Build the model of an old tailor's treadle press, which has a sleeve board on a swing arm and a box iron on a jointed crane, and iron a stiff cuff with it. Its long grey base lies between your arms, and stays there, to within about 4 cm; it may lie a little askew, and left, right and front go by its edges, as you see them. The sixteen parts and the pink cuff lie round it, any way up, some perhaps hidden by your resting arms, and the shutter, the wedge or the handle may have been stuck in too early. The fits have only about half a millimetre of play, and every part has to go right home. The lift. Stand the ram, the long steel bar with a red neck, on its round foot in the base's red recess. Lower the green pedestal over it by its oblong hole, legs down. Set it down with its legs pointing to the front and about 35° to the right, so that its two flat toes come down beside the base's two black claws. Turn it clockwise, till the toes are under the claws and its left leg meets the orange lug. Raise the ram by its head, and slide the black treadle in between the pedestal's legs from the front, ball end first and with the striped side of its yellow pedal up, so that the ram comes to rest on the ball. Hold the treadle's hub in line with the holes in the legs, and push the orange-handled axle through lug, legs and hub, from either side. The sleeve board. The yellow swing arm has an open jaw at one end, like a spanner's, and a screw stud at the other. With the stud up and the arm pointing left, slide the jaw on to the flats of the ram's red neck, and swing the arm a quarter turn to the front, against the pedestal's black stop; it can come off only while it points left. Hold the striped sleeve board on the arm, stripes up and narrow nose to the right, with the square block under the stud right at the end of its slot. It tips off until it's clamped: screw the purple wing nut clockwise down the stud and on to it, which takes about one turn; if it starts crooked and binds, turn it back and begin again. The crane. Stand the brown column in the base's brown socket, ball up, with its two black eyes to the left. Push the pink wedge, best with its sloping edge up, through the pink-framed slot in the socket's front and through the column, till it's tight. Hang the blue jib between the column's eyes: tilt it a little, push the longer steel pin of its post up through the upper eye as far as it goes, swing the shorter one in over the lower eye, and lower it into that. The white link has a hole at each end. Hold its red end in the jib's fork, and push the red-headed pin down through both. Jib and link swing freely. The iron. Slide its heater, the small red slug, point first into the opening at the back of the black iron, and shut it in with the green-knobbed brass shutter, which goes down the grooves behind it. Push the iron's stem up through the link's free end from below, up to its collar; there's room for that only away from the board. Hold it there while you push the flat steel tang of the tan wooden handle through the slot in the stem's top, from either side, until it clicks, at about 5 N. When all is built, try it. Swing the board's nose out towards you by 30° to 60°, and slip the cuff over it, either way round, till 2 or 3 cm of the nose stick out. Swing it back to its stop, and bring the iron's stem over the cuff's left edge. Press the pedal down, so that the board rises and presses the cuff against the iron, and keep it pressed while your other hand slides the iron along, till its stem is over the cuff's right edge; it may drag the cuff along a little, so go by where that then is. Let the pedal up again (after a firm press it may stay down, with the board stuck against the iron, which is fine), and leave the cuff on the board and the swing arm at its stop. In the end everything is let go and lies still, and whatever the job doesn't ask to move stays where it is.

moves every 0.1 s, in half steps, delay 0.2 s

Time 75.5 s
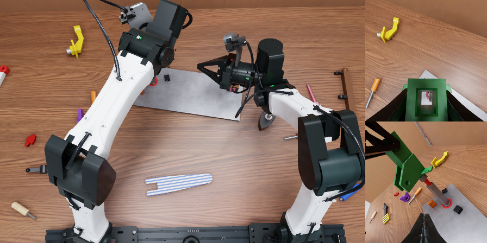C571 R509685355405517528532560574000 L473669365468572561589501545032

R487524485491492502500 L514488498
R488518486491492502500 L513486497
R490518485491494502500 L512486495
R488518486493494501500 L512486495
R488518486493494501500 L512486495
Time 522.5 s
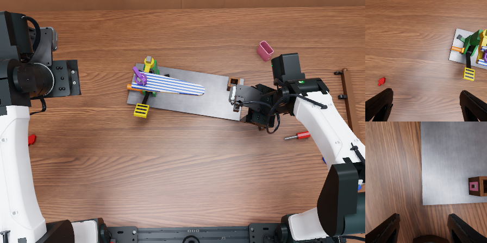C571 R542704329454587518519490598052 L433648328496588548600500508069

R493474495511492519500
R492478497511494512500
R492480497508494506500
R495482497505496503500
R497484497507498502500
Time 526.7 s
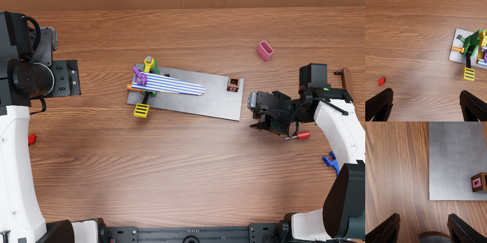C571 R547703325441579517515490598052 L433648328496588548600500508069

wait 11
R484498500
R470494502503500500500
R472494501
R469494501504502499500
R473492502506504498500
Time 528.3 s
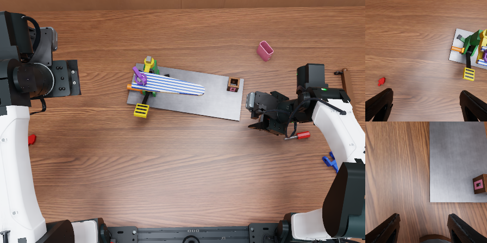C571 R545703324441579516515491599052 L433648328496588548600500508069

R474490501506504498500
R480486502506504498500
R484486503506504498500
R484488503506504495500
R483488505506502495500
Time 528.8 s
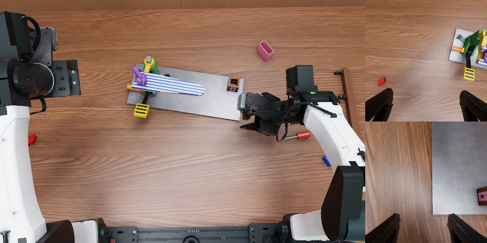C571 R540704324440578517515491598052 L433648328496588548600500508069

R484488503506502495500
R491488505507504496500
R495488504507504496500
R498488501506502495500
R498486504506502495500
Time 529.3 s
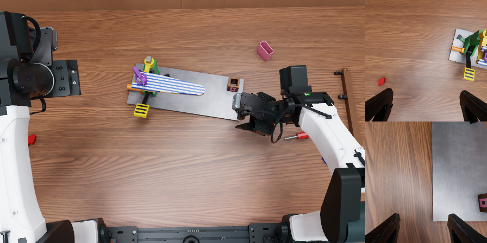C571 R538704324440578517516490598052 L433648328496588548600500508069

R498486504507502496500
R498486504507502496500
R498486504507502496500
R498486504507500496500
R498486504507500496500
R498486504507500496500
R498486504507500496500
R498486504507500496500
R498488504506502498500
R500492503
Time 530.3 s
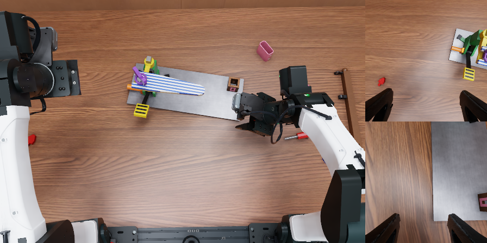C571 R537703324441578518516489598052 L433648328496588548600500508069

hold
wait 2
R514494504499504498500
R525486505496510498500
R545478509492518497500
R560468520493526495500
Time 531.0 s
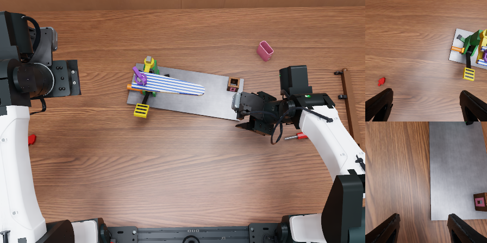C571 R538703324442579518517490598052 L433648328496588548600500508069

R576460532493534492500
R583458534492538491500
R590462536489540488500
R594466535489542488500
R568478529492530491500
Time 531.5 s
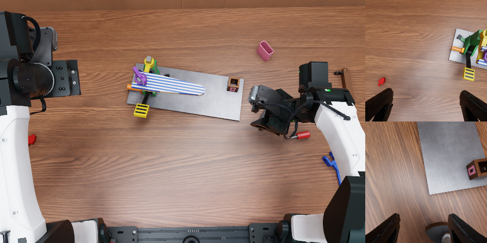C571 R552698325449584521537498593052 L433648328496588548600500508069

R569488524489530491500
R576492523485534492500
R565494523488528492500
R569496524488530492500
R576498523485534492500
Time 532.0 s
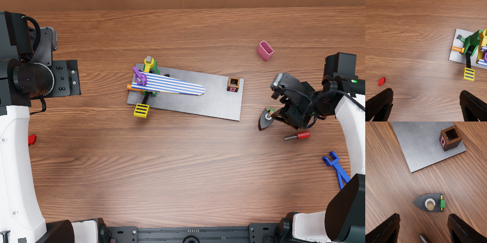C571 R565694329460588526556501583052 L433648328496588548600500508069

R596500528481542490500
R602502528479544489500
R602506525479544489500
R603512524481544487500
R574510518486532491500
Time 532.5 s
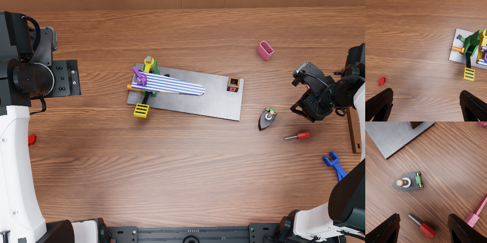C571 R580694332470593524574507567052 L433648328496588548600500508069

R574512515485532492500
R581514517484534490500
R570514516488528492500
R574520515485532492500
R581520517484534490500
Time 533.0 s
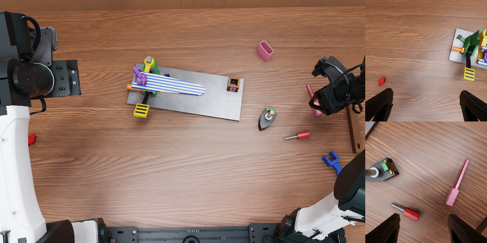C571 R593696335479596521585508551052 L433648328496588548600500508069

R571518515488530492500
R576524511485532492500
R581526514484534490500
R570524513488528492500
R576530511485532492500
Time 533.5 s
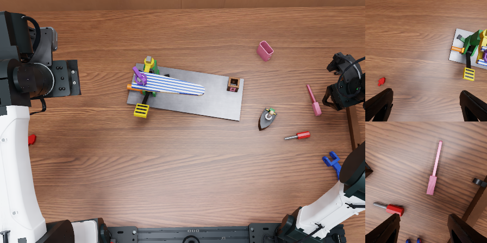C571 R606699338488598515594507532052 L433648328496588548600500508069

R579530511484534490500
R572528512485530492500
R566532506485528492500
R559528504488526492500
R558526505489526494500
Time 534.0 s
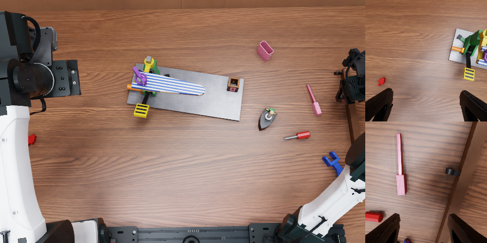C571 R617704340494599508599505515052 L433648328496588548600500508069

R547522502490520495500
R542522503490516495500
R538522501492512497500
R538522501493512495500
R536522498495510497500
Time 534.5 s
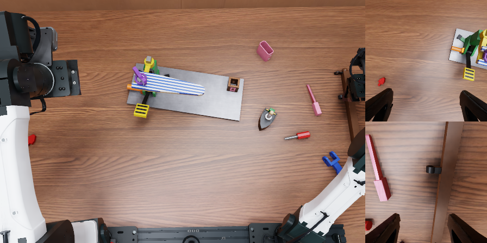C571 R623707341497600505600502504052 L433648328496588548600500508069

R530518498495508497500
R530518501495508497500
R531518502495508497500
R533522501493510498500
R527520498493508498500
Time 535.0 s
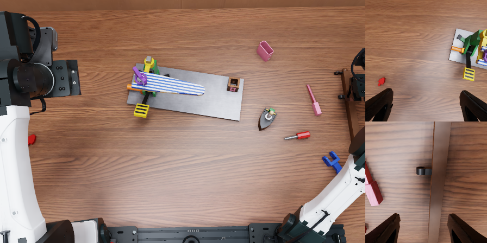C571 R626708342499600504600501500052 L433648328496588548600500508069

R524516497496506498500
R519512497
R519512497
R517512495
R517512495
R517512495
R517512495
R514510498
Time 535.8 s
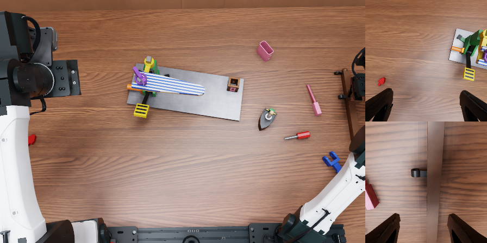C571 R627710341499600502600501498052 L433648328496588548600500508069

R510506499
R504502502
hold
hold
hold
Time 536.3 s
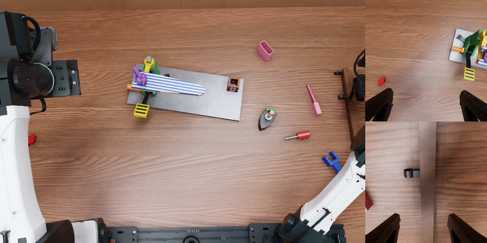C571 R629711341499600502600501497052 L433648328496588548600500508069

hold
hold
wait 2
R503516500497500500500
R506534500496498501500
R504546499
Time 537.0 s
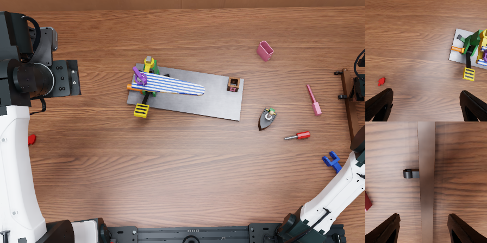C571 R629711341500600501600500497052 L433648328496588548600500508069

R504546499
R502540496
R495540488
R494540487495498504500
R491538487
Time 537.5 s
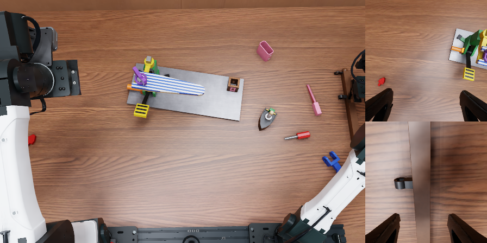C571 R631717343500600501600500496052 L433648328496588548600500508069

R492534488
R492534488
R492534488
R492534488
R491528487495498504500
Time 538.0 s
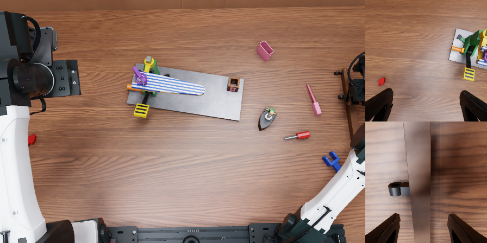C571 R631721343500600501600500496052 L433648328496588548600500508069

R492522488
R492518488
R492518488
R492518488
R492518488
R492518488
R494516490
R492516488
R494516490
R494516490
R494516490
R494516490
R492516491
R492514491
